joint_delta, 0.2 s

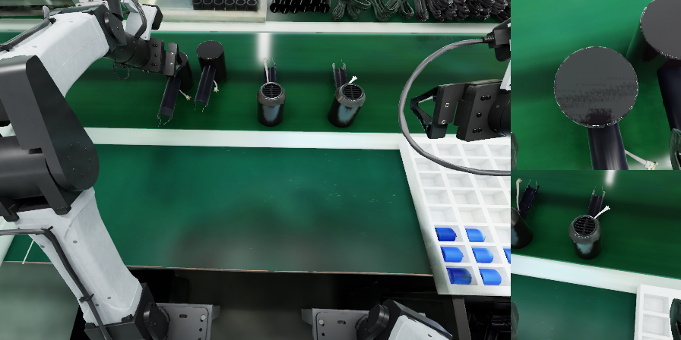R joints -25 69 68 -46 -28 -25, 326 -269 277, 75 16 -64, 19 -98 -2, 98. L joints 10 124 105 -32 13 16, 564 262 139, 63 -12 -76, -18 -98 1, 97. Camera 55 5 571, 45 3 -89, 3 -100 -1

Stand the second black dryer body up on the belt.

R491488497503488484501 L500500501500500500501
